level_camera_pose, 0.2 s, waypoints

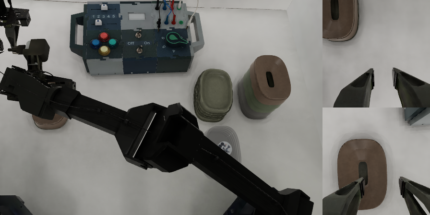R -221 684 321, 8 94 33, 99 -10 3, 48. L -355 652 444, 1 94 -35, -100 0 -5, 24. Camera 767, 8 92 40, 100 -8 0
R445671330508594533599490503048 L411663361501594465400500495024

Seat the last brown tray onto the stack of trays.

R444675331507594534599490505047 L412663361502593464400500494024
